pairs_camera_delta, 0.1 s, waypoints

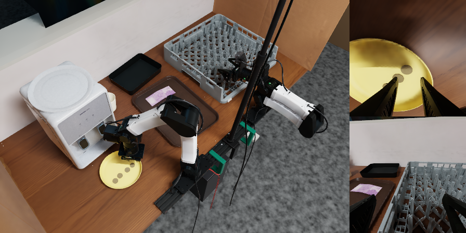R 253 -254 1371, -78 -46 44, 63 -61 48, 93. L -182 190 1210, -5 60 80, 99 10 -2, 32. Camera 1134, 1 -60 -80

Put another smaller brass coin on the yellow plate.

R: position x=+0 y=+0 z=+0 rotation rx=+0.1 ry=-0.1 rz=+0.0 | L: position x=+42 y=-69 z=+25 rotation rx=+1.0 ry=-1.6 rz=+0.9 grip=-1
